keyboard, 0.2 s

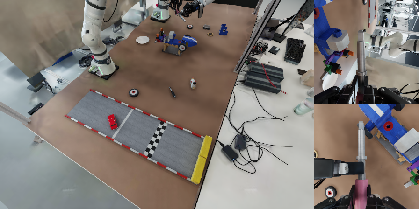R 163 574 1362, 25 97 6, -87 25 -42, 23. L 191 585 1330, -87 25 -42, -13 -95 -29, 14. Camera 869, -1 83 56, 100 2 0

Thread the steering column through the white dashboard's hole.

R> a1 f1 x22 L> x13
